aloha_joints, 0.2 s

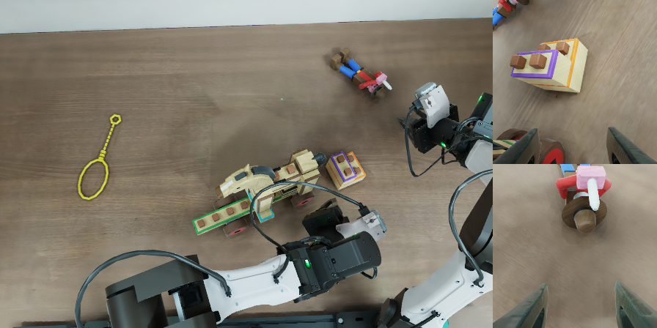R joints -28 111 61 -3 -41 -47, 442 -351 68, 70 37 -61, 53 -85 9, 41. L joints -75 107 60 -1 -35 8, 222 -159 89, 70 -37 -60, -70 -50 -51, 42. Camera 29 31 896, 35 -1 -94, -3 -100 0
[-1.302, 1.869, 1.055, -0.009, -0.603, 0.144, 0.45, -0.485, 1.932, 1.069, -0.055, -0.712, -0.826, 0.44]

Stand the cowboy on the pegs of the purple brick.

[-1.302, 1.869, 1.055, -0.009, -0.603, 0.144, 0.45, -0.471, 2.008, 1.142, -0.008, -0.797, -0.873, 0.44]
